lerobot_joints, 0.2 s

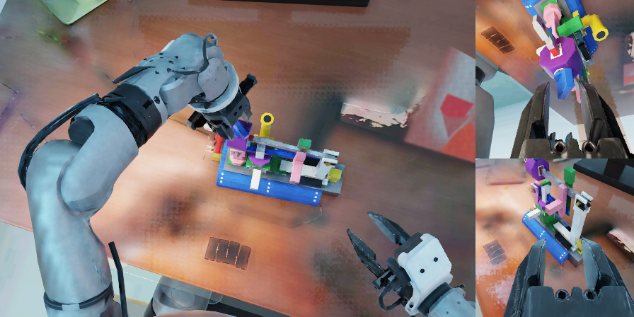R joints -68 -107 116 -32 69 -35 19, 225 -134 185, 55 76 -34, 81 -59 0, 33. L joints -126 40 -138 22 109 7 69, 313 63 191, -9 -31 -95, 92 -39 4, 27. Camera 97 3 961, 22 6 -97, 26 -96 0
{"right_j1.pos": -68.3, "right_j2.pos": -107.0, "right_j3.pos": 116.3, "right_j4.pos": -32.0, "right_j5.pos": 68.8, "right_j6.pos": -34.6, "right_j7.pos": 18.6, "right_grip.pos": 40, "left_j1.pos": -125.9, "left_j2.pos": 39.7, "left_j3.pos": -138.3, "left_j4.pos": 22.1, "left_j5.pos": 109.1, "left_j6.pos": 6.8, "left_j7.pos": 68.6, "left_grip.pos": 33}

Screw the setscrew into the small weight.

{"right_j1.pos": -68.3, "right_j2.pos": -107.0, "right_j3.pos": 116.3, "right_j4.pos": -32.0, "right_j5.pos": 68.8, "right_j6.pos": -34.6, "right_j7.pos": 18.6, "right_grip.pos": 41, "left_j1.pos": -128.1, "left_j2.pos": 41.1, "left_j3.pos": -138.1, "left_j4.pos": 24.5, "left_j5.pos": 108.4, "left_j6.pos": 6.5, "left_j7.pos": 73.6, "left_grip.pos": 33}
